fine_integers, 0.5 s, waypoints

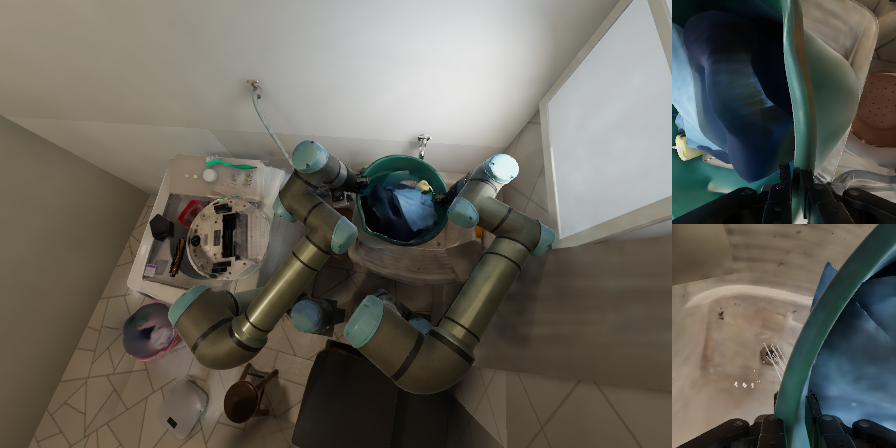R 465 -257 506, 11 21 -97, -13 97 19, 17. L 432 44 641, 23 -29 -93, -13 94 -33, 9. Camera 51 -45 1375, 32 19 -93, 15 -98 -15
46530,-25698,50576,-1840,29977,3056,1714,43193,4393,64075,-2505,28822,-4679,912

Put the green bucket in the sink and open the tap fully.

46514,-25698,50548,-1820,29990,3094,4,43194,4386,63920,-2533,28911,-4698,4549
